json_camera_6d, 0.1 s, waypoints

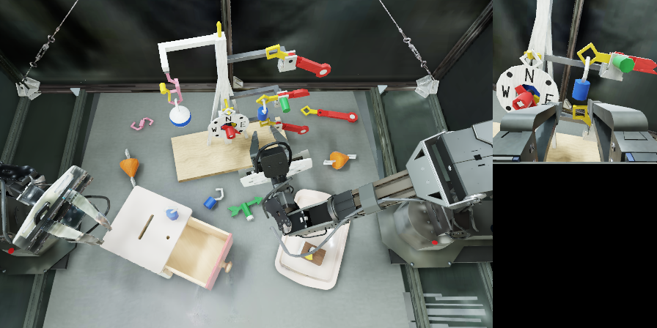R 40 -69 736, -24 -87 42, 95 -29 -6, 30. L -234 110 535, 90 41 -16, -44 82 -37, 14. Camera 821, 1 -42 -91
{"right": {"position": [0.040, -0.069, 0.736], "rotation": [-0.180, -0.390, -0.903, 0.954, -0.294, -0.063], "gripper": 0.030}, "left": {"position": [-0.234, 0.110, 0.535], "rotation": [0.022, -0.404, -0.915, -0.442, 0.817, -0.371], "gripper": 0.014}}

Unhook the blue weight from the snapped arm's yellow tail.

{"right": {"position": [0.046, -0.074, 0.740], "rotation": [0.026, -0.424, -0.905, 0.973, -0.197, 0.120], "gripper": 0.030}, "left": {"position": [-0.234, 0.110, 0.535], "rotation": [0.019, -0.403, -0.915, -0.445, 0.816, -0.369], "gripper": 0.015}}
